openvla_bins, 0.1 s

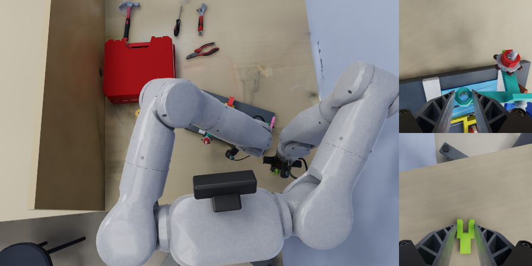R 310 156 1043, -4 53 85, -99 -12 3, 19. L 110 20 995, -19 4 98, -89 -42 -16, 20. Camera 1057, 0 -30 -95

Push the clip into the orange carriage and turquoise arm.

128 128 128 128 128 128 0 126 125 128 140 135 131 0
